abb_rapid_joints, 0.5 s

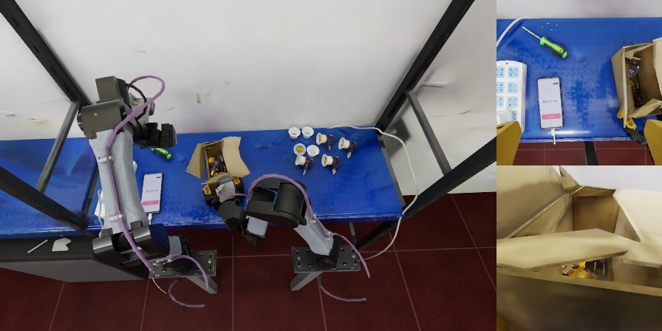R joints 70 122 34 76 50 10, 257 108 57, 94 33 -14, 33 -94 -1, 84. L joints 14 78 98 -84 7 12, 276 276 303, 46 -1 -89, 0 -100 2, 93. Camera -169 11 890, 51 0 -86, -3 -100 -2
T_ROB_R: MoveAbsJ [70.4,122.3,34.4,75.8,50.2,10.1], vmax, fine, tool0;
T_ROB_R: g_MoveTo 84.3;
T_ROB_L: MoveAbsJ [13.6,77.5,98.0,-83.6,7.0,11.7], vmax, fine, tool0;
T_ROB_L: g_MoveTo 93.0;

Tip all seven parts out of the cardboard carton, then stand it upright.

T_ROB_R: MoveAbsJ [69.6,113.5,41.3,46.7,68.5,3.2], vmax, fine, tool0;
T_ROB_R: g_MoveTo 78.1;
